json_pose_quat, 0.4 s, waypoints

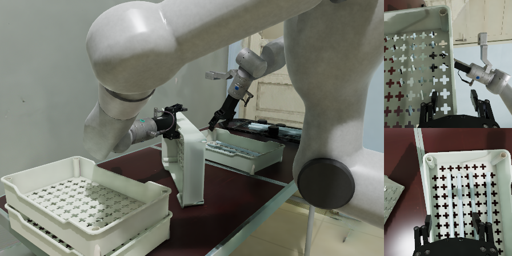R 376 -314 128, 47 -16 -87, -33 -95 0, 70. L 404 -83 192, -16 -99 -6, -7 -5 100, 58. Camera -20 687 411, 43 -86 -26, -89 -45 0
{"right": {"position": [0.376, -0.314, 0.128], "rotation": [0.042, 0.953, -0.160, 0.254], "gripper": 0.070}, "left": {"position": [0.404, -0.083, 0.192], "rotation": [0.685, 0.724, -0.079, -0.032], "gripper": 0.058}}

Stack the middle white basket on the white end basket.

{"right": {"position": [0.376, -0.314, 0.127], "rotation": [0.042, 0.953, -0.160, 0.255], "gripper": 0.071}, "left": {"position": [0.403, -0.084, 0.192], "rotation": [0.684, 0.724, -0.083, -0.032], "gripper": 0.000}}
